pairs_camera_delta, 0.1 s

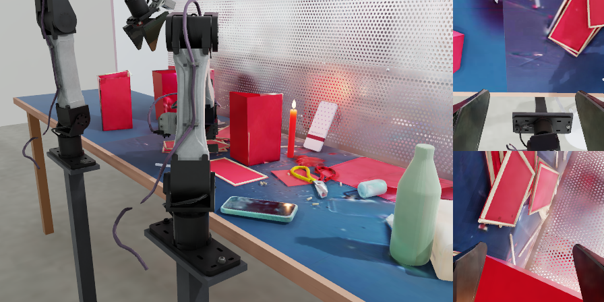R -49 -56 1245, -13 14 98, -5 -99 14, 87. L -248 -328 1346, 38 75 54, 62 23 -75, 87. Camera 399, 0 -95 -30

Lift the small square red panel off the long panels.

R: position x=-3 y=+18 z=+10 rotation rx=-0.2 ry=+0.1 rz=+0.0
